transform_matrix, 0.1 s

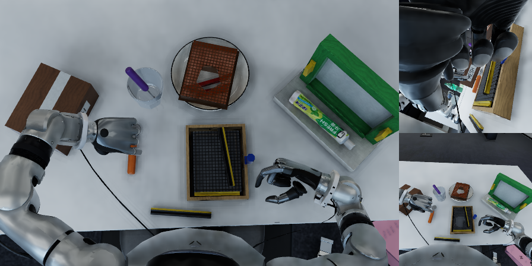R 168 -131 88, -59 80 -8, -79 -59 -16, 27, tips 6 -73 137, 5 -113 136, 13 -74 87, 27 -78 83, 40 -81 75. L 253 162 57, 0 2 -100, 1 -100 -2, 29, tips -4 74 134, -6 117 133, 5 79 82, 19 82 79, 34 82 75. Camera 61 -6 947, 25 1 -97, 4 -100 0
right matrix: 0.176 -0.789 -0.589 0.168 0.036 -0.592 0.805 -0.131 -0.984 -0.162 -0.076 0.088; gripper: 0.027; thumb: 0.006 -0.073 0.137; index: 0.005 -0.113 0.136; middle: 0.013 -0.074 0.087; ring: 0.027 -0.078 0.083; little: 0.040 -0.081 0.075
left matrix: 1.000 0.009 -0.005 0.253 0.009 -1.000 0.015 0.162 -0.005 -0.015 -1.000 0.057; gripper: 0.029; thumb: -0.004 0.074 0.134; index: -0.006 0.117 0.133; middle: 0.005 0.079 0.082; ring: 0.019 0.082 0.079; little: 0.034 0.082 0.075

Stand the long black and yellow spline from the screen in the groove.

right matrix: 0.175 -0.789 -0.588 0.168 0.035 -0.592 0.805 -0.131 -0.984 -0.162 -0.076 0.088; gripper: 0.030; thumb: 0.006 -0.073 0.136
left matrix: 1.000 0.018 -0.001 0.254 0.018 -1.000 0.009 0.161 -0.001 -0.009 -1.000 0.059; gripper: 0.034; thumb: -0.004 0.075 0.133; index: -0.006 0.116 0.133
